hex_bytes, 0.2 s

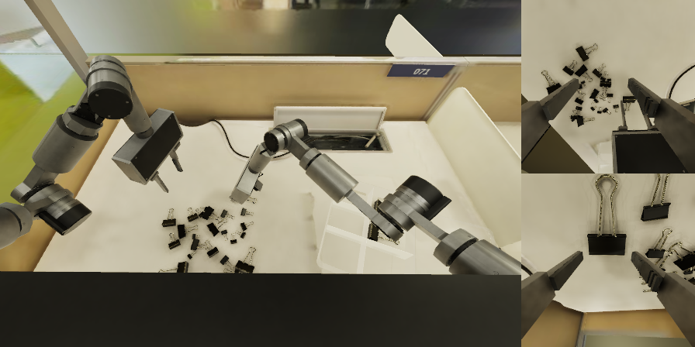R -85 656 393, -36 92 13, -34 0 -94, 64. L -248 509 347, 0 100 0, 34 0 94, 64. Base. Head 0 54. Camera 694, -1 82 58, 100 1 0

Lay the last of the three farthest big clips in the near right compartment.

8397F787581580B8114C48008008008008008004C1800800800800800
